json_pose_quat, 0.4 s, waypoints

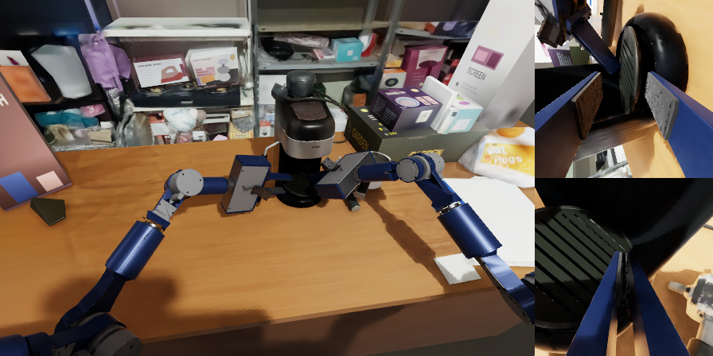R 706 -177 41, 65 46 -61, 67 -73 17, 2. L 660 -78 60, 41 -83 -38, -17 34 -92, 41. Base. Head -2 42. Camera 118 -2 557, 75 -4 -66, -5 -100 0
{"right": {"position": [0.706, -0.177, 0.041], "rotation": [0.090, -0.821, -0.359, -0.435], "gripper": 0.002}, "left": {"position": [0.660, -0.078, 0.060], "rotation": [0.127, -0.189, 0.809, -0.542], "gripper": 0.041}, "base": [0.000, 0.000, 0.000], "head": [-0.035, 0.732]}

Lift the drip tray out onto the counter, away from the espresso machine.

{"right": {"gripper": 0.003}, "left": {"position": [0.664, -0.085, 0.059], "rotation": [0.128, -0.189, 0.809, -0.541], "gripper": 0.040}}
